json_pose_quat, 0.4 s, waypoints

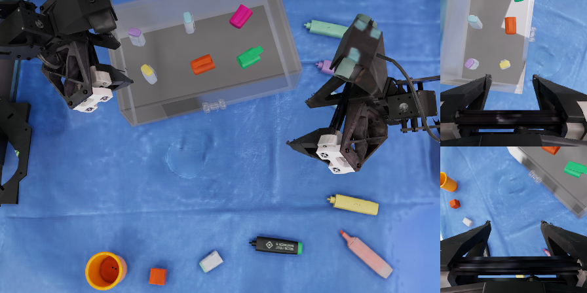R 11 -96 196, 9 70 -71, 88 -39 -27, 69. L 95 169 208, 18 -50 -85, -93 -36 1, 57. Camera -166 1 782, 23 3 -97, 1 -100 -3
{"right": {"position": [0.011, -0.096, 0.196], "rotation": [0.303, -0.801, -0.461, -0.232], "gripper": 0.069}, "left": {"position": [0.095, 0.169, 0.208], "rotation": [0.160, 0.792, -0.544, 0.226], "gripper": 0.057}}

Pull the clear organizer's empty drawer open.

{"right": {"position": [0.019, -0.055, 0.170], "rotation": [0.210, -0.880, -0.379, -0.194]}, "left": {"position": [0.118, 0.164, 0.203], "rotation": [0.105, 0.827, -0.527, 0.169], "gripper": 0.052}}
